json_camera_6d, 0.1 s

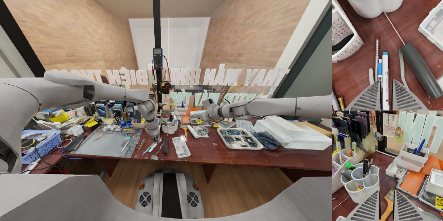R 210 47 739, -42 16 89, 86 -26 45, 25. L -75 244 725, 9 79 60, 81 30 -51, 20. Base. Camera 618, 0 -86 -50
{"right": {"position": [0.210, 0.047, 0.739], "rotation": [-0.302, -0.953, 0.024, 0.856, -0.260, 0.447], "gripper": 0.025}, "left": {"position": [-0.075, 0.244, 0.725], "rotation": [0.584, -0.535, 0.611, 0.806, 0.297, -0.512], "gripper": 0.020}, "base": [0.000, 0.000, 0.000]}

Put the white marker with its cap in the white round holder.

{"right": {"position": [0.210, 0.046, 0.739], "rotation": [-0.302, -0.953, 0.023, 0.856, -0.261, 0.447], "gripper": 0.026}, "left": {"position": [-0.075, 0.247, 0.725], "rotation": [0.588, -0.529, 0.612, 0.804, 0.300, -0.513], "gripper": 0.019}, "base": [0.000, 0.000, 0.000]}
